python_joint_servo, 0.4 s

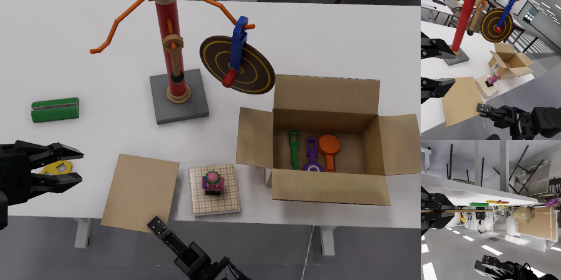R joints -18 -16 88 -74 58 24 -33, 299 154 43, 63 78 0, -1 0 100, 5. L joints -8 91 -43 -103 6 -36 -14, 354 287 212, 40 -74 -55, -76 7 -65, 36. Camera 137 33 861, 40 4 -91, 9 -100 0
right.servo_j([-0.323, -0.271, 1.532, -1.290, 1.020, 0.415, -0.570])
right.gripper.move(0.005)
left.servo_j([-0.143, 1.593, -0.751, -1.805, 0.113, -0.627, -0.236])
left.gripper.move(0.036)

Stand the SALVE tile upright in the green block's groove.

right.servo_j([-0.303, -0.463, 1.476, -1.605, 0.917, 0.333, -0.557])
right.gripper.move(0.000)
left.gripper.move(0.035)
